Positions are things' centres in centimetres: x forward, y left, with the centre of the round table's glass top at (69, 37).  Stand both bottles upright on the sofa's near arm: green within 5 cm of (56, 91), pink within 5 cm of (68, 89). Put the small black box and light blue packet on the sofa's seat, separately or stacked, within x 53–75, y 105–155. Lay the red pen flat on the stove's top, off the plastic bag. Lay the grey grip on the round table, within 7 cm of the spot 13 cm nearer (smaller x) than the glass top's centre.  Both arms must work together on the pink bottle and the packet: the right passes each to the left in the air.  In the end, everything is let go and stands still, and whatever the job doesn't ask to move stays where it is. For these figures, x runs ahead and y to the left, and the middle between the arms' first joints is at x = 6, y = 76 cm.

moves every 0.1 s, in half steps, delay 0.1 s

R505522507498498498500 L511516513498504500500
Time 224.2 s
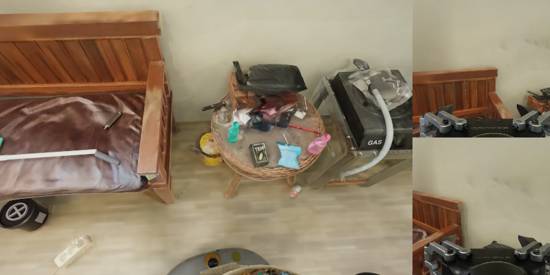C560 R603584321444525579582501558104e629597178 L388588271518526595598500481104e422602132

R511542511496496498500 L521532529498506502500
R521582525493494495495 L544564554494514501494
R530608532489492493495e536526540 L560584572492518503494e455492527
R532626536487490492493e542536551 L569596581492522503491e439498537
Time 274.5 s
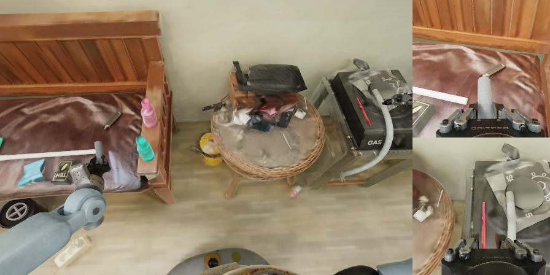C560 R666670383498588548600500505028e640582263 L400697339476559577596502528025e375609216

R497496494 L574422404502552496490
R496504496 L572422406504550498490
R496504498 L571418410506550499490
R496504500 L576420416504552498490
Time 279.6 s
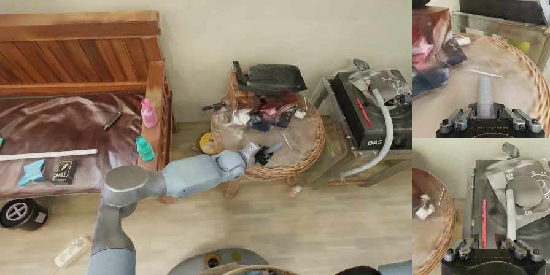C560 R666669381497588547600500505028e639580262 L569724359567558547557501418036e444644289

L500504498498500500510
hold
hold
hold
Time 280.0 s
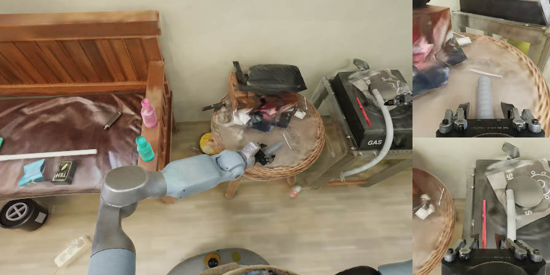C560 R666669381497588547600500505028e639580262 L569725359567558547557500418054e444644289

hold
L487490490
L474478481
L454452466e439448503
L441432453e423430501
L441418451
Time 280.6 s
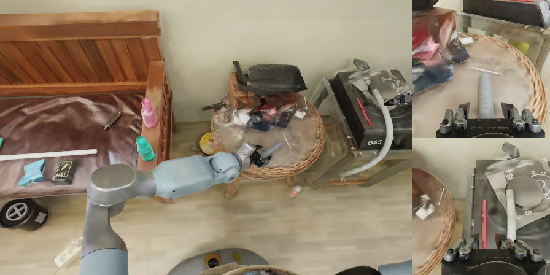C560 R666669381497588547600500505028e639580262 L560717354566558547558500419054e434638288

L449416452
L470430462
L483448476e470454496
L493476487e490468501
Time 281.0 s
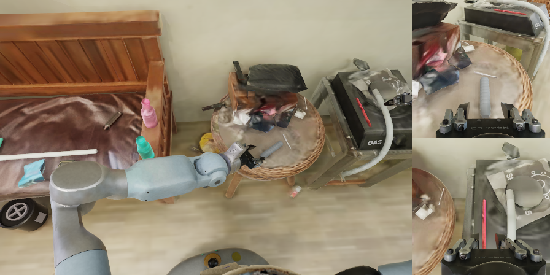C560 R666669381497588547600500505028e639580262 L553705348567558547558500418054e423629287

L496490498
L498500498
hold
hold
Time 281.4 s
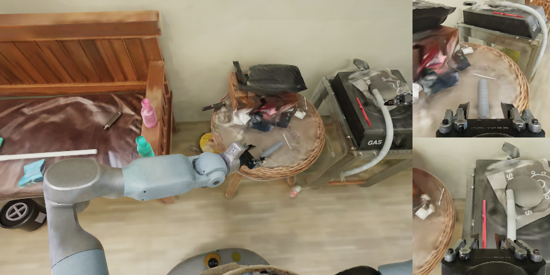C560 R666669381497588547600500505028e639580262 L552703347567558547557500418054e422625287

hold
hold
hold
hold
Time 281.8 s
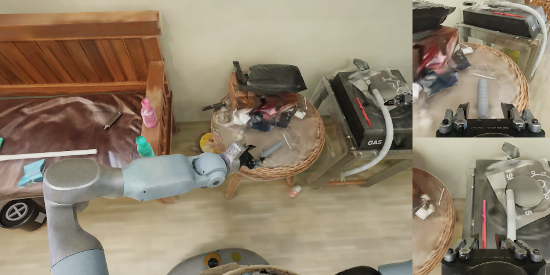C560 R666669381497588547600500505028e639580262 L552703347567558547557500418054e422625287

hold
hold
hold
hold
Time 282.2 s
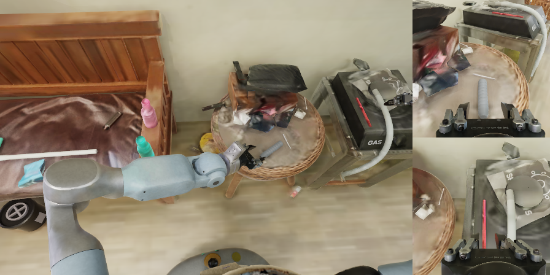C560 R666669381497588547600500505028e639580262 L552703347567558547557500418054e422625287

hold
hold
hold
hold
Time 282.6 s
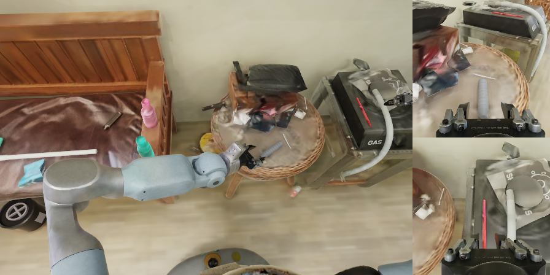C560 R666669381497588547600500505028e639580262 L552703347567558547557500418054e422625287

done
